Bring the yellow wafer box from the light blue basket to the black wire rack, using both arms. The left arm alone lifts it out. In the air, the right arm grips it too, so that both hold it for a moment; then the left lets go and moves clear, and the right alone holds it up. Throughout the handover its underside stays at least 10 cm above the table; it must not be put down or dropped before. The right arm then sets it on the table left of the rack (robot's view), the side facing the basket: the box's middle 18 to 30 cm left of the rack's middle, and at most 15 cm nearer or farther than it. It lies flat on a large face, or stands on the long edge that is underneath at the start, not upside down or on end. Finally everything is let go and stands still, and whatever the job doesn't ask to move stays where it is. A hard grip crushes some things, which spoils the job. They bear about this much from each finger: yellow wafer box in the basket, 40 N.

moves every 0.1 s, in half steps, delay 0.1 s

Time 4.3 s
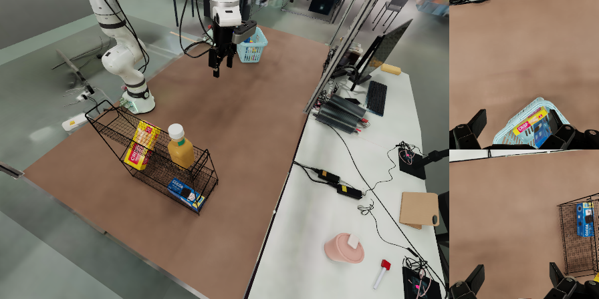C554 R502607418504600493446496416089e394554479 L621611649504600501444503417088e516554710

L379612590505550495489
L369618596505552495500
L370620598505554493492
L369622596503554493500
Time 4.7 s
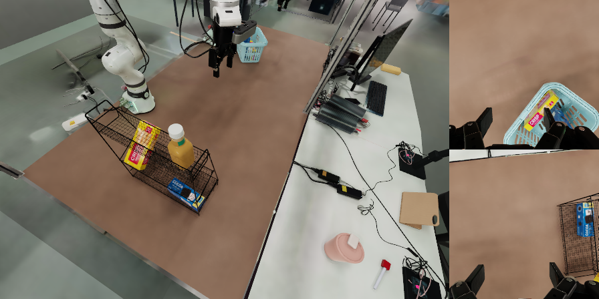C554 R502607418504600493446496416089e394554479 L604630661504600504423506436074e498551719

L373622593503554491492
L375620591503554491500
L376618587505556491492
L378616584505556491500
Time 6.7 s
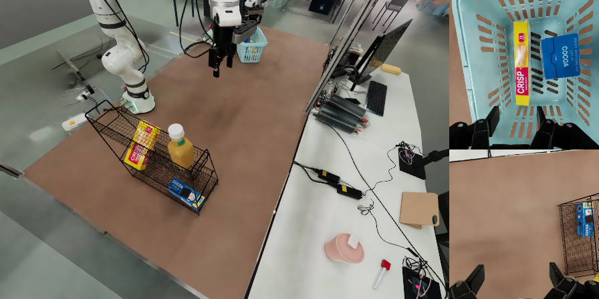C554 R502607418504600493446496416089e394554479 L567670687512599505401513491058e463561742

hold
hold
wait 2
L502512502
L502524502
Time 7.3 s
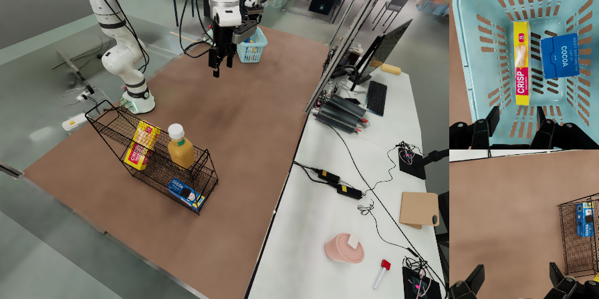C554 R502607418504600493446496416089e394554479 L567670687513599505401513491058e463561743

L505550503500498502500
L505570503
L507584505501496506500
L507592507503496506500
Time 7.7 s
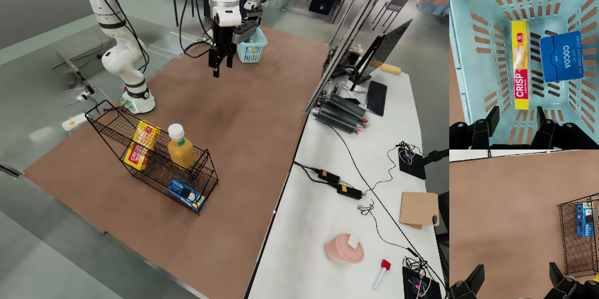C554 R502607418504600493446496416089e394554479 L567678686513599503401513492058e468558740

L511592508503494506500
L512592510503494506500
L514586510503492506500
L514582512503492506500
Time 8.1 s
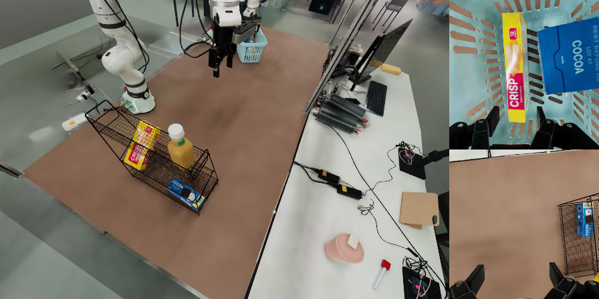C554 R502607418504600493446496416089e394554479 L567689687512599503401512493058e477554734

L514572512505492503500
L514566510505492503500
L514560510503492504500
L511556508503494504500
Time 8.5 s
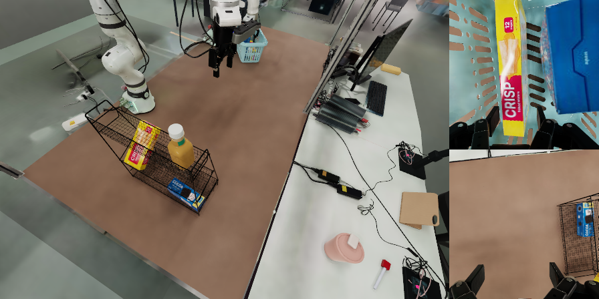C554 R502607418504600493446496416089e394554479 L568698687511599503401511492058e488551728

L511548508502494502500
L511542506504494501500
L511532504504494501500
L511522502504494501500
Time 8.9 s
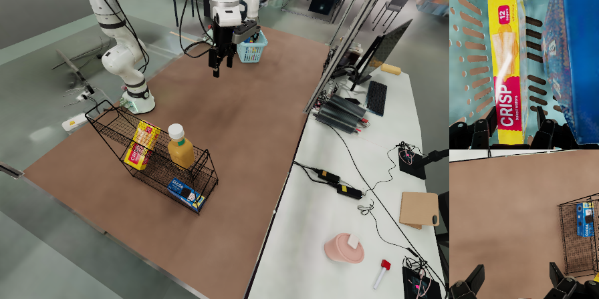C554 R502607418504600493446496416089e394554479 L568703688511599503401511492058e495551724

L510512500502494502495
L512504500502494502500
L512502500502494502460
L510502500502494502460
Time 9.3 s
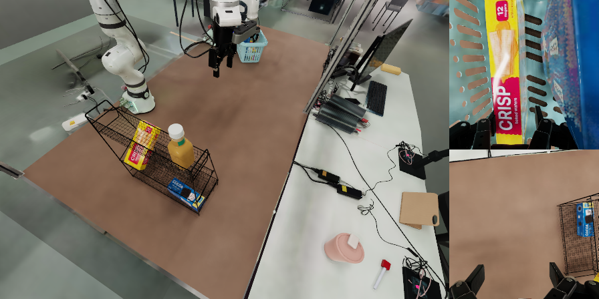C554 R502607418504600493446496416089e394554479 L568704688511599503401511492046e497551722

L511504502502494502460
L509504503502494502460
L507504503502494502469
L505506503502494502474
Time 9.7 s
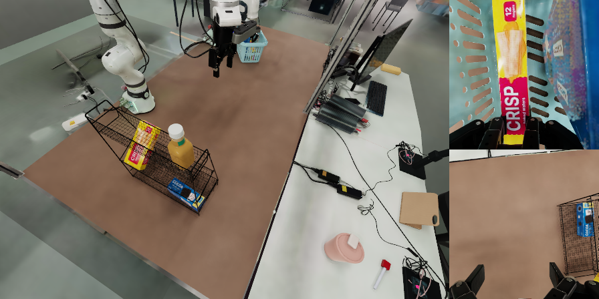C554 R502607418504600493446496416089e394554479 L569704688511599503401511492026e497551722

L504506501502494502474
L504504501502496502474
L502504502
L500504502
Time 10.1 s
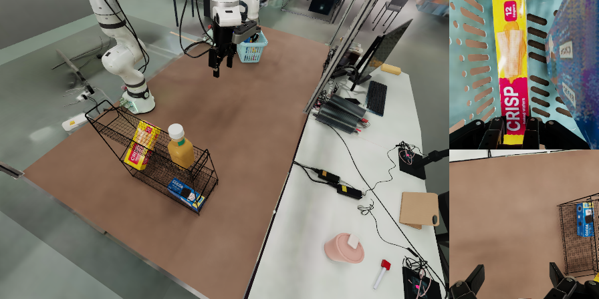C554 R502607418504600493446496416089e394554479 L569704688511599504401512490026e497551721

L500504500
L498504500
L498504500
L498504500
L498504500
L498504500
L498504500
L498504500
L498504500
L498504500
R501502508500502500500 L496494501
R504502514502504500500 L496484501
R510506535504510501500 L496454501
R514510552504516501500 L496424501
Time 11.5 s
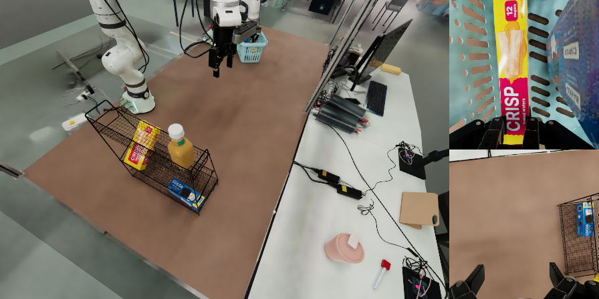C554 R503607419504600493445496417089e394554479 L570704689510599506401510488026e495551722

R521516582509524503500 L497380496
R522518602511530502500 L495346493495506497490
R525522618513536504495 L493322491493506495490
R524522626515540504495 L487314492491508495490
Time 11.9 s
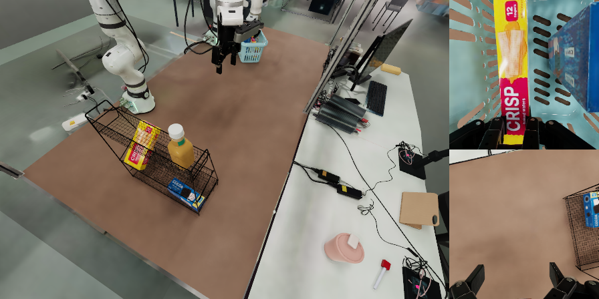C554 R507610431503600496435498424088e395554480 L572689689508599509401509487026e483553729

R525522630515542504495 L480314489489508496490
R524522628515542506500 L478318487489510498490
R524524628515542506500 L472332462490512500490
R524524628515544506500 L468342436490514502490
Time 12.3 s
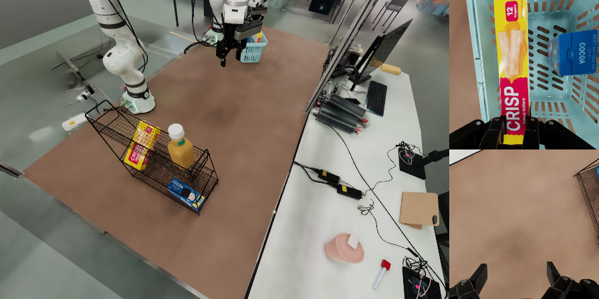C554 R512613450501600502422502438083e396554482 L572663689511599509402512486026e467558739

R526524627515544506500 L461382393490518504490
R526524625515544506500 L455418359495522505490
R528524625515542506495 L450456336497522507490
R530524625515542504495 L450480324499520508490
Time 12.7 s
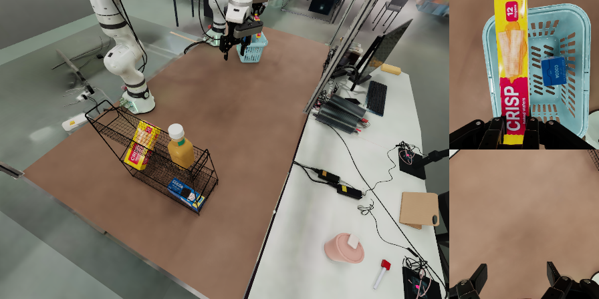C554 R516617469500600509411504456081e398555484 L567648672512599505401512494026e467559741

R532524626515544504495 L453494319500520510490
R536524626514544502500 L459496318500518510490
R538524626514544502500 L463496316497518509490
R538524626514544502500 L466494313497518507490
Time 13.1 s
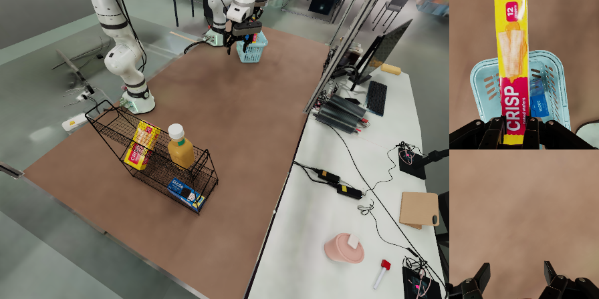C554 R520621488500599515403504475077e401555486 L559648647509599506400509504026e478554733

R538524626514544502500 L468494311495518507490
R538524626514544502500 L468492311495516507490
R538524626514544502494 L468490311495516507490
R538524626515544504494 L468490311495516507490
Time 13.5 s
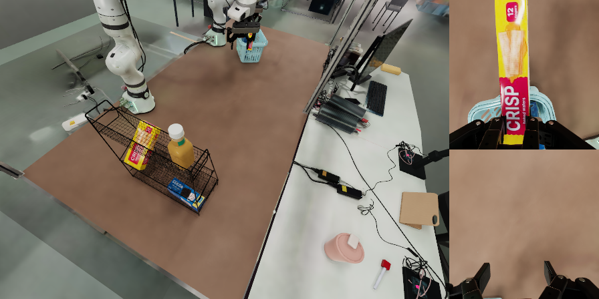C554 R525624507503598521400504495075e404556488 L553649621507600505401506512026e491551719

R535522618515540504495 L470488312497516505490
R534520610512538502500 L473488316498516502490
R532516596512534502500 L477486331500516502490
R530512586511532502500 L479484345502516502490
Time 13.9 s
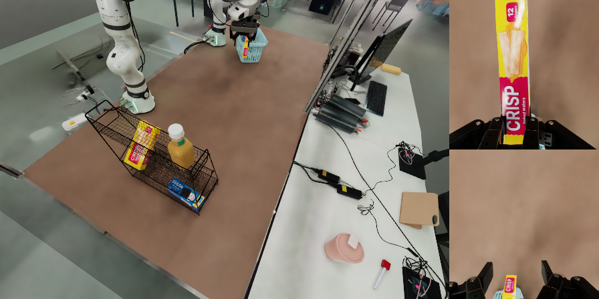C554 R530628524505597525401502513070e407557490 L547650594504600502402504520026e504553703

R525508569511526502500 L488482372502512502490
R523504557510522500500 L493482392502510500490
R521500545508518501500 L498480421502508498490
R520498535506514499500 L499478445502506498490
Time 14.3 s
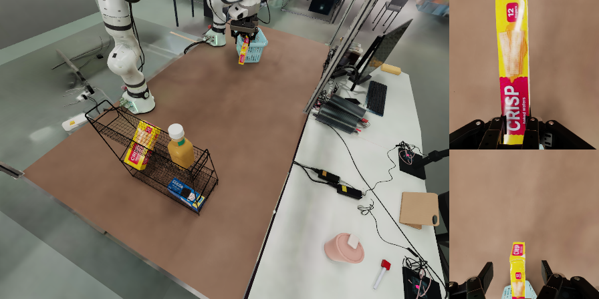C554 R531630532507596528403500523070e409558491 L544651577502600502403501525026e513558691

R517496528506510499500 L501474469501504496490
R513494520506508499500 L504472485501504494490
R512494514504506499500 L505470495501504494490
R512494512504506499500 L504472499501502494490
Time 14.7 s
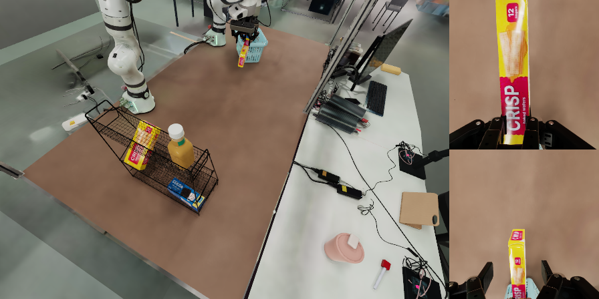C554 R532630534508596528403500525070e409558491 L544651573501600502403500526026e515561686

R512494512504504499500 L502472502501502494490
R512494512504504499500 L502474502501502494490
R510494513 L500478502501502494490
R507496509 L501484504
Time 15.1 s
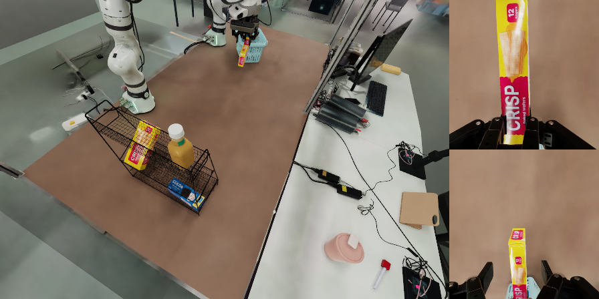C554 R533630535508595529404500527070e410559491 L544649572502600502404502527026e515561686

R505498505 L503490506
L505494507
L505496507
L503498508
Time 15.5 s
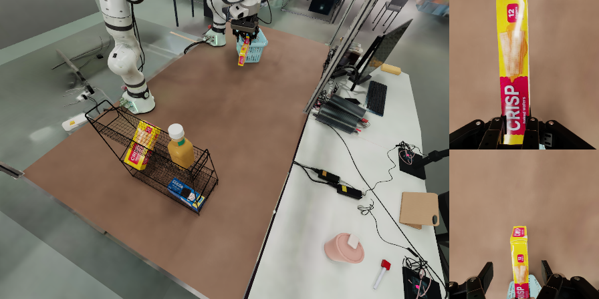C554 R534630535508595530404500527070e411559491 L544648572503600503404503527026e515561686

L499500506
L497502505
L497504505
L497504505
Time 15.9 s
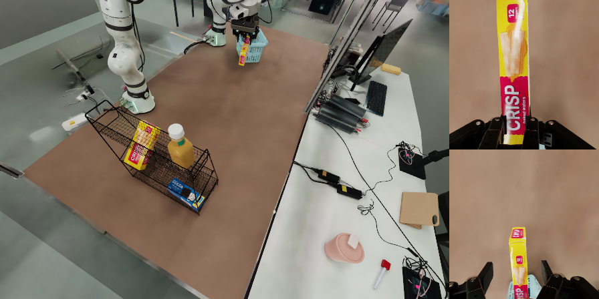C554 R534630535508595530404500527070e411559491 L545648573504600503404503527026e515561686

L499504504
hold
hold
hold
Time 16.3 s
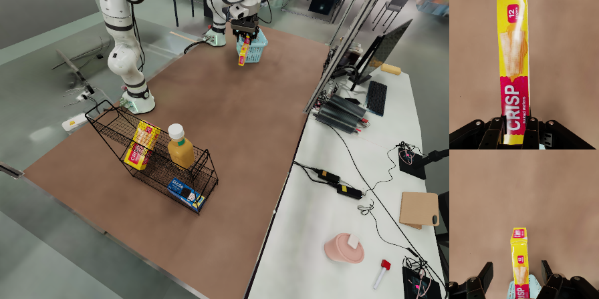C554 R534630535508595530404500527070e411559491 L544648573504600503404503527026e514560687

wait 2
L499500496
L499500496
L499500496
R499510504 L499500496
R500520510502498500500 L499500496
R504544524506498499495
R509568533510496496495
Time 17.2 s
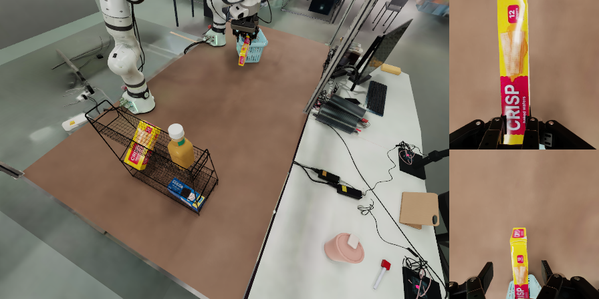C554 R534631537508595531404500527068e411559492 L544648573504600503404503527026e514560687

R510582535508496497500
R509586533508494497500
R506574527504494497500
R505562521503494495500
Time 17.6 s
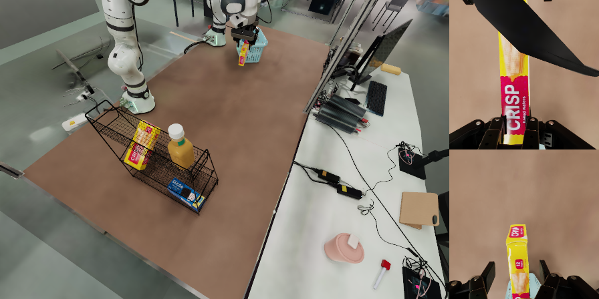C554 R535642542509594534404499527064e414561492 L544648573504600503404503527026e514560687

R504552515501494496500
R502546514501494496500
R502538510
R502534510
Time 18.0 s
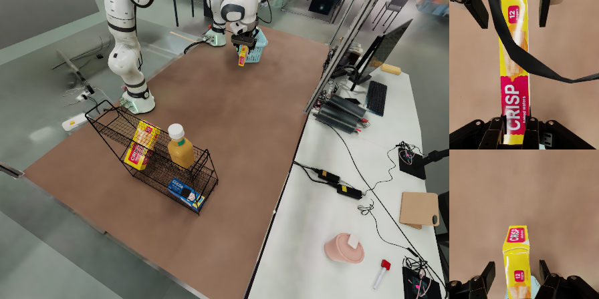C554 R536649545509593535404499527064e416562493 L544648573504600503404503527026e514560687

R499524506
R499516504
R498508500500496498494
R498504498500496498494
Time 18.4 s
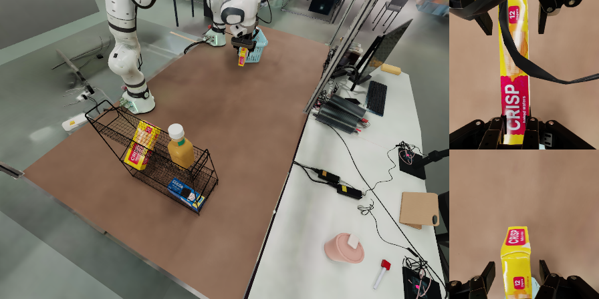C554 R536651545509593535404499527063e417562493 L544648573504600503404503527026e514560687

R498504498500496498460
R498504498500496498460
R498504498500496498460
R498504498500496498460
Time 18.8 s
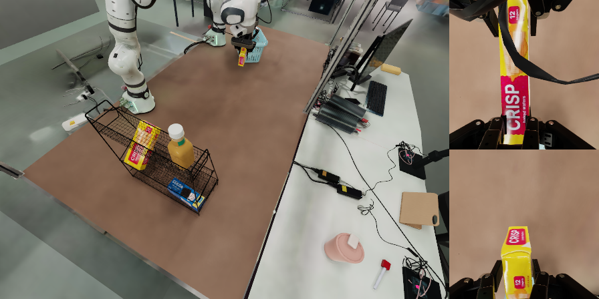C554 R536651545509593535404499527035e417562493 L544648573504600503404503527026e514560687

R498504498500496498464
R498504498500496498473
R498504498500496498473
R498502498500496498473
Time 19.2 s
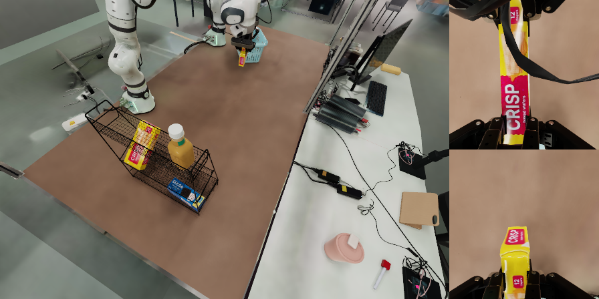C554 R536651546509593535404499526027e417562493 L544648573504600503404503527026e514560687

hold
hold
hold
hold
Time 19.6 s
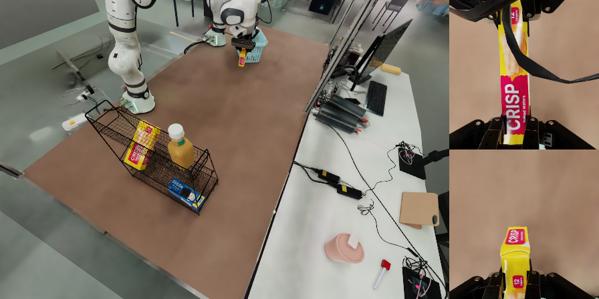C554 R536652546509593535403500525027e417562493 L544648573503600503404503527026e514560687

hold
hold
hold
hold
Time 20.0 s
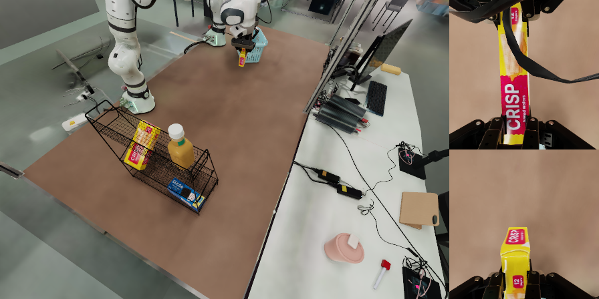C554 R536652545509593535403500524027e417562493 L544648573503600503404503527026e514560687

hold
hold
L502500500500500500540
L504498499500500500540
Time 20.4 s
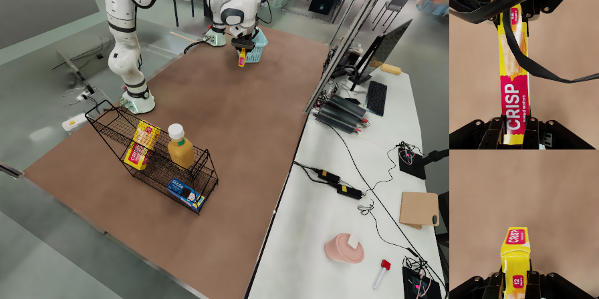C554 R536652545509593535403500524027e417562493 L544648573503600503404503527026e514560687

L504496499500500500540
L502496502500500500534
R504494499 L503484504502500500524
R504494499 L503474508502500500515
